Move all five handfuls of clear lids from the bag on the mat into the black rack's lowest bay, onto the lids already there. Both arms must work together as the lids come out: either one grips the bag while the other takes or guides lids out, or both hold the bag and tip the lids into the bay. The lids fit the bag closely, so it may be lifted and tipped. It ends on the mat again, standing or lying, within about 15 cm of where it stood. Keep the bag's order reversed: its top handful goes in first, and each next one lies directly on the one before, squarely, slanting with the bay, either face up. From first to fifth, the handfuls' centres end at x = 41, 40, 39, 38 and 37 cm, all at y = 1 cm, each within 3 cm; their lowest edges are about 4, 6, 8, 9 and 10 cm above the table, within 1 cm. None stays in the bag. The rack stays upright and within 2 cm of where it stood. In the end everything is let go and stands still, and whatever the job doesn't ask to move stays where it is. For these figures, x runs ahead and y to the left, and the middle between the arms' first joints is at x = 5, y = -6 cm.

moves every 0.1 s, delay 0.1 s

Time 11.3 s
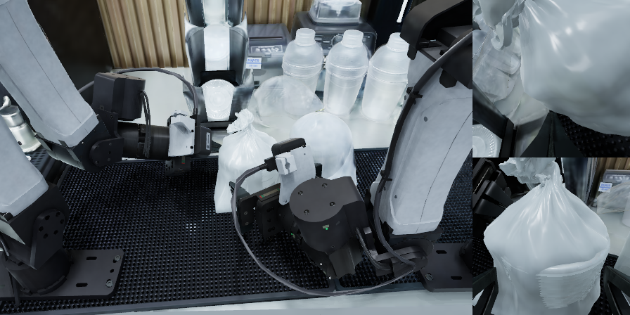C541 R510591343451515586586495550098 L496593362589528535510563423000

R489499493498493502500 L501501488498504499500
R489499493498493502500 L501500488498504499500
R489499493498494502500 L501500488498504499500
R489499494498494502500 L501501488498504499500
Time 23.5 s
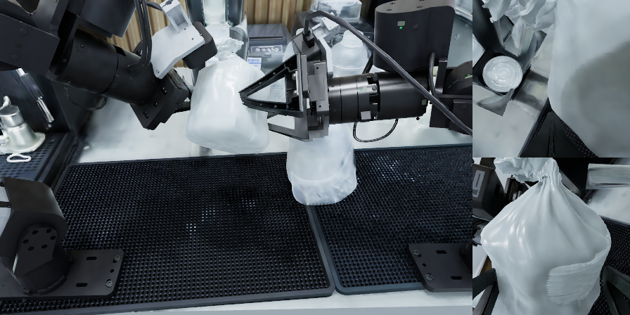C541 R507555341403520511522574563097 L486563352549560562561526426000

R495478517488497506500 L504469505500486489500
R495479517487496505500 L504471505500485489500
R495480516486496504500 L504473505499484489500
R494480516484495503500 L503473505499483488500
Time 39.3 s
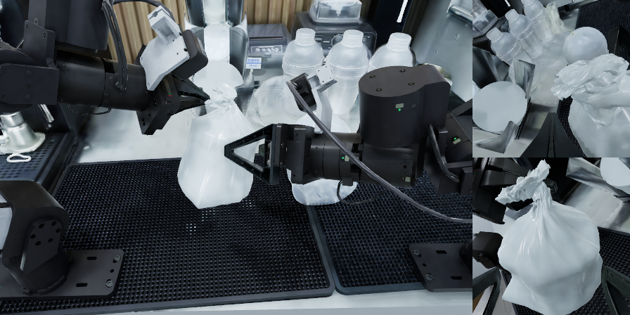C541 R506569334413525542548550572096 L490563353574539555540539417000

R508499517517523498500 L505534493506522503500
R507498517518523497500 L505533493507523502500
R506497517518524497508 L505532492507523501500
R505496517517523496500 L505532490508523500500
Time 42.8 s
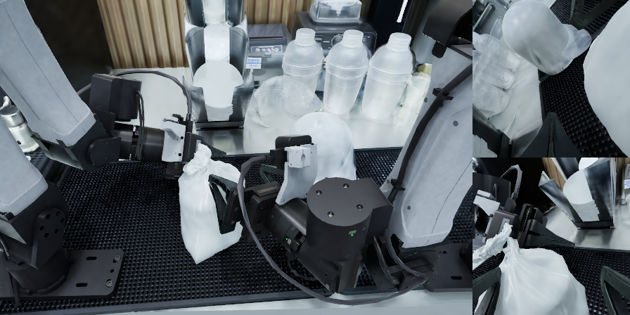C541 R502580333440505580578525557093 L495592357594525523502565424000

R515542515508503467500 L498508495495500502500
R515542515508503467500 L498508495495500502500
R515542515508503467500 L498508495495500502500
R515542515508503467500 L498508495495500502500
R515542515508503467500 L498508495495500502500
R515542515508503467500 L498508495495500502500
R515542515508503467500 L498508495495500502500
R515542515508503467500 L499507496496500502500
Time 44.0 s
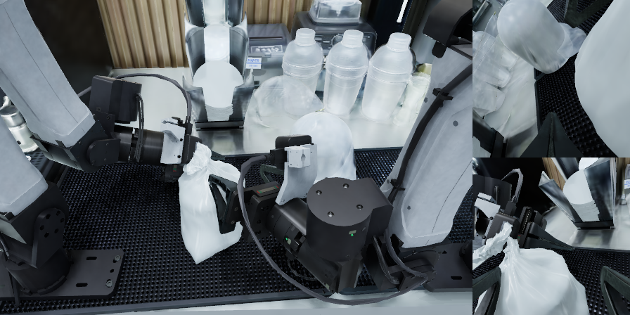C541 R502580333440505580578525557093 L495593356594527523501563422000

R515542515508503467500 L500502498
R515542515508503467500 L500502498
R515542515508503467500 L500502499
R515542515508503467500 L500502499
R515542515508503467500 L500502499
R515542515508503467500 L500502499
R515542515508503467500
R515542515508503467500
R515542515508503467500
R515542515508503467500
R500500500500500500500 L500500500
hold
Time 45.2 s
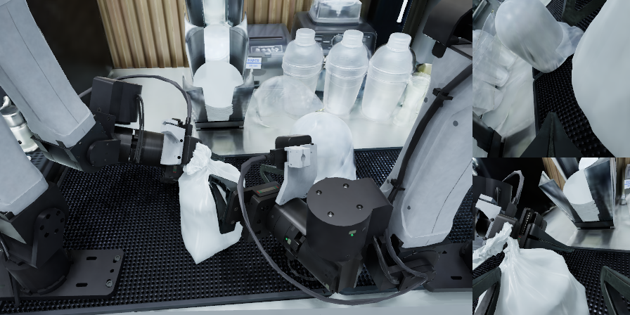C541 R502580333440505580578525557093 L495594356594527522501562422000

R501502502
R502505504501501496500
R502506505501501495500
R502507505501501495500
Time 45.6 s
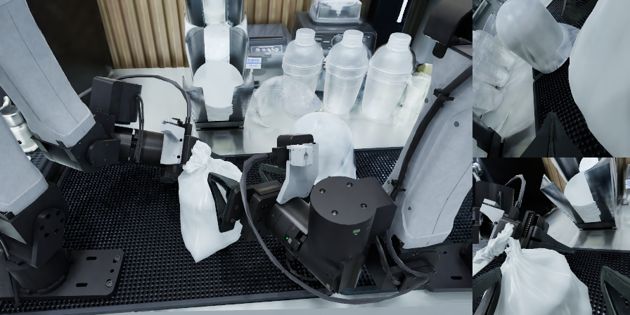C541 R502579333439504579577528557093 L495594356594527522501562421000

R502507505501502495500
R504493505503501492500 L496499501501500501528
R505480506504501490500 L493497502501500501528
R510474507507500484500 L486488501500500506520
R515473510509499481500 L483484495497502513500
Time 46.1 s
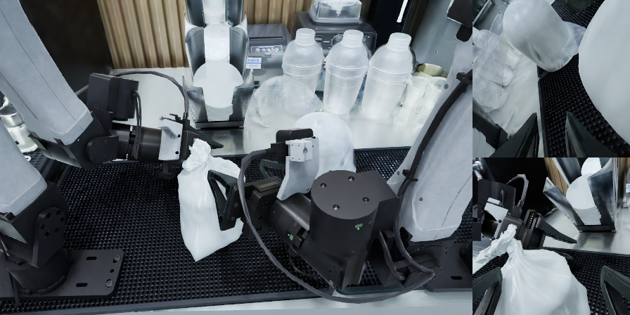C541 R503575332439505579578524559093 L494592357593527524502563422028

R521480511507498476500 L481475493497502518500
R525484513504497473500 L481475488494503523500
R529487514498497473500 L481488478489501527500
R531493515494497472500 L480496473486500530500
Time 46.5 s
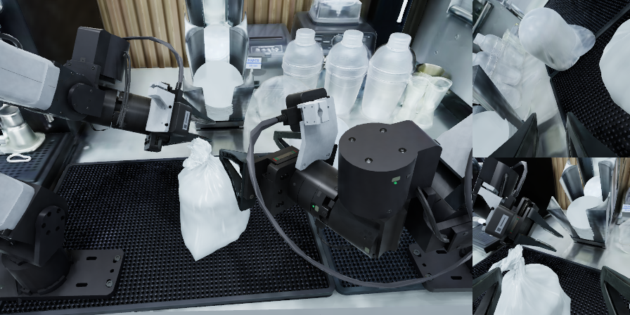C541 R507565333436511576577508564093 L490579358590537524492567426028

R534497515490498472500 L482500470488500531500
R537498515487499473500 L484498472490500531500
R544498516486501476500 L485497473493500530500
R548496517485504479500 L485496475495499530500
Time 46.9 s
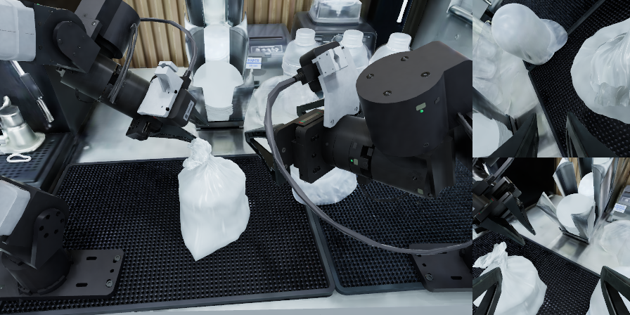C541 R515559336437530571574497567093 L487576350577562517474555420028

R538500513489504485500 L487498484497497522500
R538498514489505487500 L487497486498496521500
R540494515489506489500 L487496484498495522500
R532489513492506494500 L491493489500496517500
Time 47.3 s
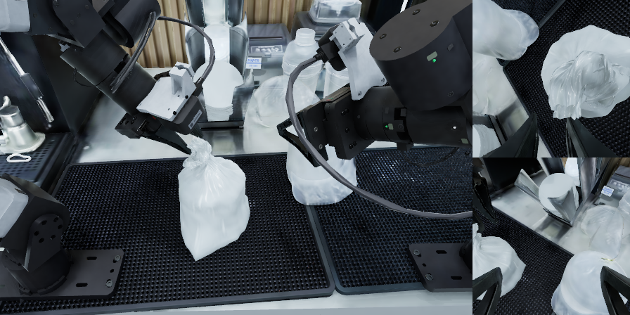C541 R525558340445548568574490566093 L485576342561578511460543419028

R534483515492507497500 L492492488500496518500
R538485516491507497500 L491495486500495521500
R544483520490509497500 L493494481499496524500
R543480519491508499500 L493493482500495523500
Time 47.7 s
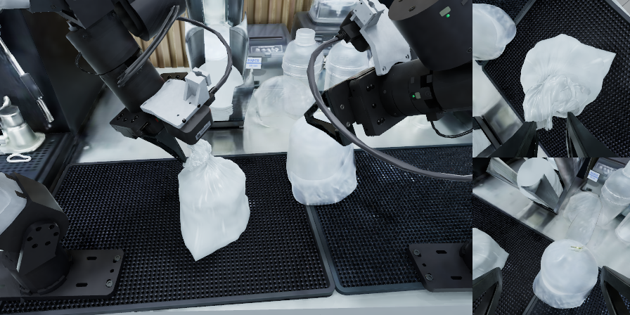C541 R535555345453558567578491562093 L485574335545589508450533420028

R532485512494505499500 L490495490501493518500
R518491505496502499500 L491499489501493518500
R508493500 L494501488501494518500
R504492501 L497501489502495516500
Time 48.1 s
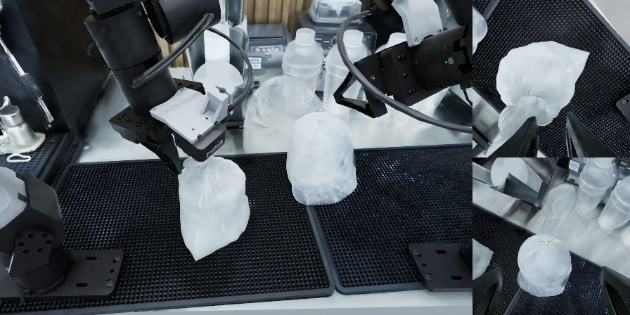C541 R544553349458563566581494558093 L484574329527596506444520420028

R504489503501501503500 L498501492502495513500
R503488504502502503500 L498501496503495509500
R503487505502502504500 L500500497503496507500
R504487505502503504500 L502500497503496506500
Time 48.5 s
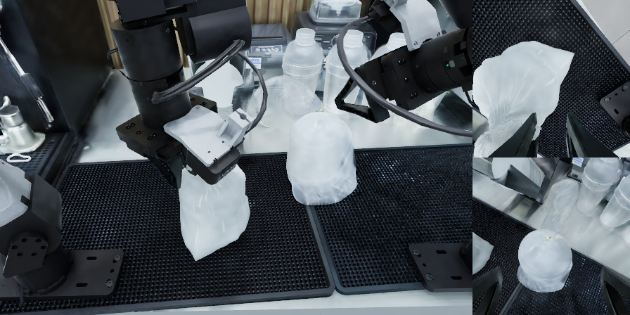C541 R544554348458565564580493559093 L484576325513599505442511419028

R503487505502503504500 L503499498503497506500
R504486506502503504500 L504499498503497505500
R504486506502503504500 L503499498503497505500
R503486506502503505500 L502498500503498503500
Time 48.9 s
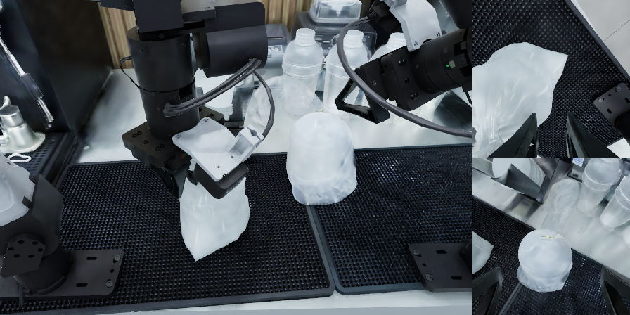C541 R544554348458565564580493560093 L484578322506600505442507419028

R503486505502503505500 L502496502503498502500
R503486505502503505500 L502495504503498500500
R503486506502504505500 L502494504503498500500
R504486506502504505500 L502494504
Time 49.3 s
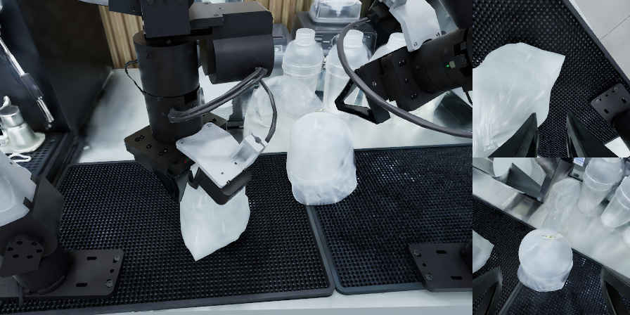C541 R544554348458565563579493560093 L484579321503600505442506419028

R504486506502504505500 L502494504
R504486506502504505500 L503495504
R504486506502504505500 L503495503
R504486506502504505500 L503495504
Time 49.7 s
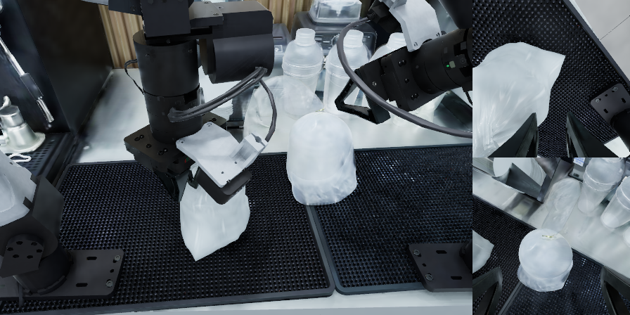C541 R544554348458565563580493560093 L484578321503600505442506418028

R503487505502503504500 L503495504
R502491504502503503500 L502495504
R501495502 L502495504
R501498502 L502495504
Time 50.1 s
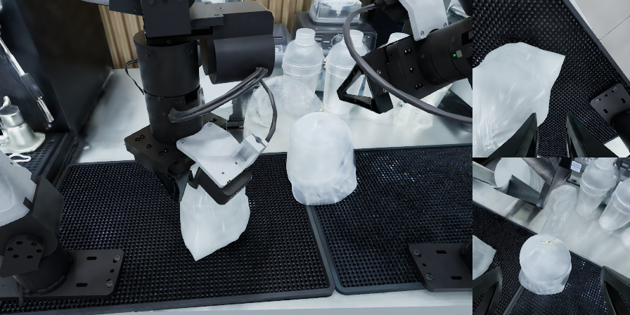C541 R545551349457563565581495559093 L484578321503600505442506418028

R502498503 L502495504
R502498503 L502495504
R502498503 L502496503
R502498503 L501497502
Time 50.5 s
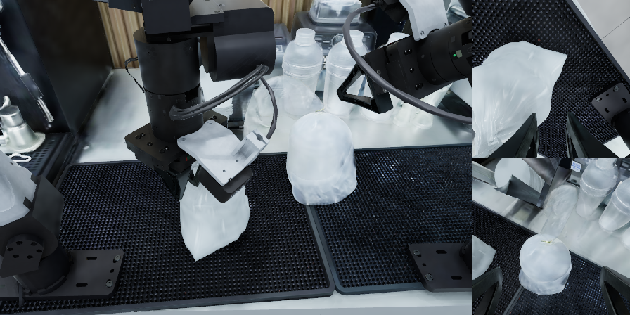C541 R545551349457563565581495559093 L484578322503600506443507418028

R502498503
R502498503
R502499503
R501499502
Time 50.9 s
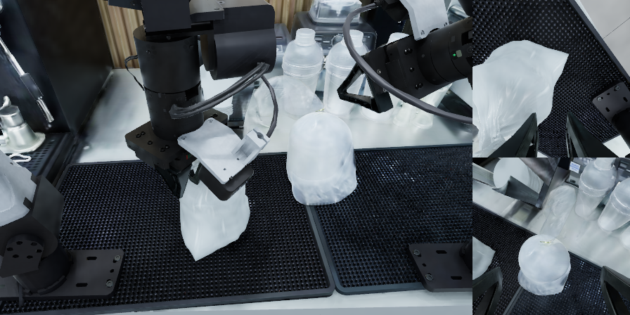C541 R545551349457562565581494558093 L484577322503600507443508418028

hold
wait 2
L499508500
L498514500
L497518500
